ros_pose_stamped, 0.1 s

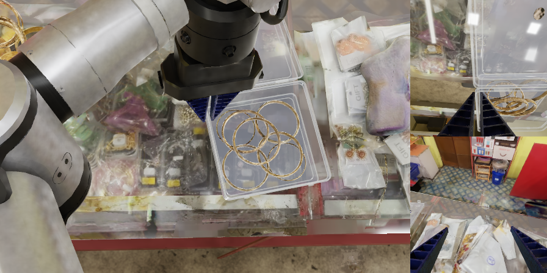R 442 -320 247, 79 21 -58, 26 -97 1, 103. L 370 116 33, -20 -4 -98, 19 -98 0, 11. Camera 142 204 704, 28 -12 -95, -3 -99 12
right_pose: {position: {x: 0.4415, y: -0.3195, z: 0.2468}, orientation: {x: -0.881, y: -0.118, z: -0.455, w: 0.058}}
right_gripper: {position: 0.1034}
left_pose: {position: {x: 0.3702, y: 0.1160, z: 0.0329}, orientation: {x: 0.990, y: 0.094, z: -0.104, w: 0.010}}
left_gripper: {position: 0.0107}

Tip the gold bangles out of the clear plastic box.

left_pose: {position: {x: 0.3692, y: 0.1158, z: 0.0319}, orientation: {x: 0.990, y: 0.093, z: -0.104, w: 0.010}}
left_gripper: {position: 0.0000}
